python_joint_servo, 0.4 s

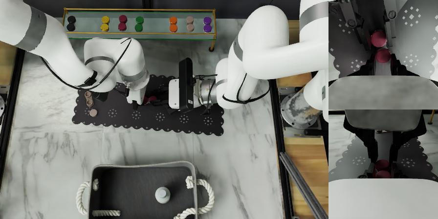R joints -7 24 -29 172 65 181, 42 -39 25, 1 94 -34, 100 -1 0, 27. L joints 6 25 -63 -4 36 200, 42 9 23, 0 0 -100, -98 19 0, 28. Camera -340 -81 978, 34 1 -94, 1 -100 -1
right.servo_j([-0.131, 0.420, -0.508, 3.003, 1.136, 3.152])
right.gripper.move(0.027)
left.servo_j([0.104, 0.433, -1.097, -0.076, 0.628, 3.494])
left.gripper.move(0.028)

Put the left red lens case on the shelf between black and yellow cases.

right.servo_j([-0.129, 0.420, -0.508, 3.002, 1.136, 3.152])
right.gripper.move(0.020)
left.servo_j([0.119, 0.460, -1.142, -0.084, 0.670, 4.094])
left.gripper.move(0.021)
